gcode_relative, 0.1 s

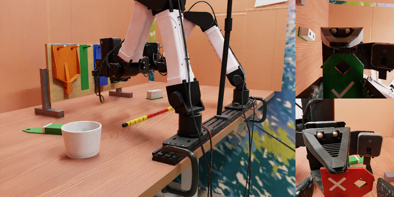R 380 22 183, -2 100 2, 100 2 -4, 69. L 371 33 186, 32 -95 -2, 3 -1 100, 37. Camera -320 965 277, 53 -83 -19, -84 -54 0

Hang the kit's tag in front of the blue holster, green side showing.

T1 G91 G1 X-1.4 Y-8.9 Z-1.0 A-0.1 B0.8 C0.5 S69.2
T2 G91 G1 X0.0 Y0.0 Z0.0 A0.0 B0.0 C0.0 S0.0
